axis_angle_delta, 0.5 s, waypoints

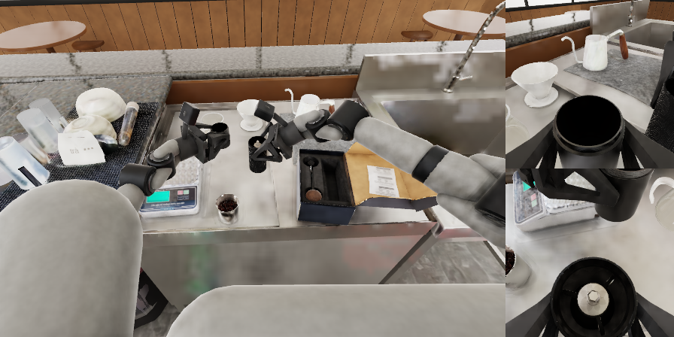R 562 53 106, 13 77 -62, 99 -16 0, 49. L 607 154 129, 67 -73 -13, -74 -67 0, 49. Base. Camera 61 59 550, 70 1 -72, 0 -100 -2

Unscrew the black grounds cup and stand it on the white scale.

right position: 0.0 -0.2 -6.4; rotation: -0.40 0.79 -0.46 0.8; gripper: 3.0
left position: 0.5 4.0 -0.5; rotation: -0.02 0.02 1.00 17.5; gripper: 3.0
base: 0.0 0.0 0.0
